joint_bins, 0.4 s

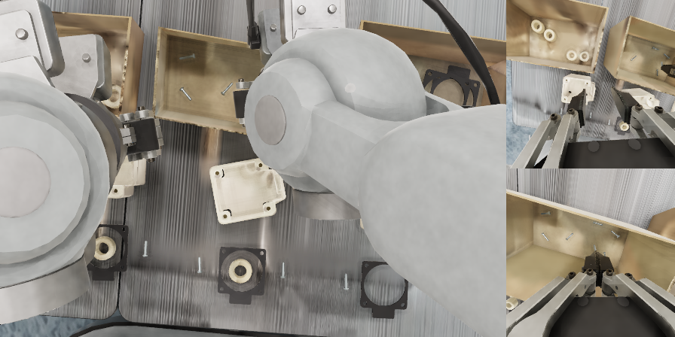R joints -22 81 -71 48 106 -22 31, 395 -9 54, 12 7 -99, 21 -98 -5, 3. L joints 39 -60 42 -81 -108 12 -61, 331 130 131, 10 4 -99, 29 -96 -1, 37. Camera 308 5 688, 2 0 -100, 11 -99 0

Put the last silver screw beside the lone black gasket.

128 128 128 128 128 128 128 1 125 133 117 146 128 133 142 96
